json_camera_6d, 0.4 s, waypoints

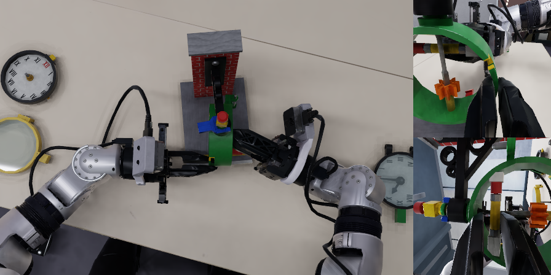R 39 -3 741, -89 -43 -13, -23 18 96, 15. L 5 41 758, 100 1 0, -1 98 -20, 5. Camera 848, 0 -20 -98
{"right": {"position": [0.039, -0.003, 0.741], "rotation": [0.391, -0.883, 0.261, -0.232, 0.179, 0.956], "gripper": 0.015}, "left": {"position": [0.005, 0.041, 0.758], "rotation": [-0.002, -0.202, -0.979, -0.011, 0.979, -0.202], "gripper": 0.005}}

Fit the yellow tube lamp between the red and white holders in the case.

{"right": {"position": [0.040, -0.003, 0.744], "rotation": [0.400, -0.879, 0.261, -0.221, 0.184, 0.958], "gripper": 0.014}, "left": {"position": [0.005, 0.041, 0.758], "rotation": [-0.002, -0.202, -0.979, -0.011, 0.979, -0.202], "gripper": 0.000}}
